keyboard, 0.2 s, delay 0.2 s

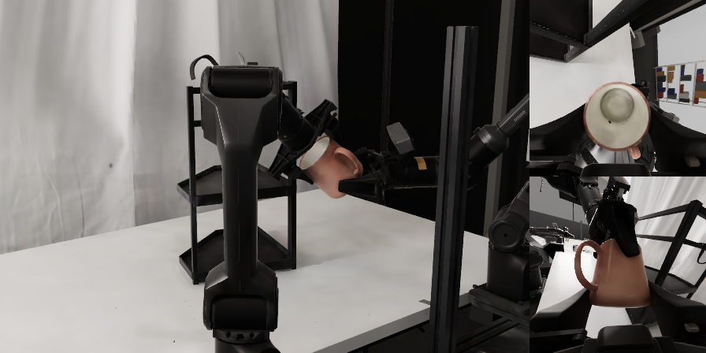R 141 294 1198, -100 2 -7, -7 -24 97, 82. L 102 263 1189, 55 64 54, 63 -74 24, 83. Camera 520, 0 24 97, 100 0 0

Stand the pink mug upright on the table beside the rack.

R> f2 w1 x12 L> a1 r1 x17
